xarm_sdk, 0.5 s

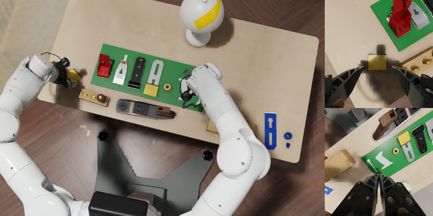R 523 -146 161, 15 5 -99, 58 80 13, 4. L 497 407 45, 22 -15 -96, -57 -82 0, 69. Camera 163 -93 1413, 20 5 -98, 20 -98 -1
right.set_servo_cartesian([523.0, -145.8, 161.3, 172.5, 5.2, 143.5])
right.set_gripper_position(44)
left.set_servo_cartesian([496.8, 406.9, 45.4, -179.8, -15.5, -34.6])
left.set_gripper_position(693)

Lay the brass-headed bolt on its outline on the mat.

right.set_servo_cartesian([538.2, -172.5, 132.6, 175.9, 11.1, 162.9])
right.set_gripper_position(0)
left.set_servo_cartesian([496.9, 406.7, 45.6, -179.8, -15.5, -34.5])
left.set_gripper_position(702)
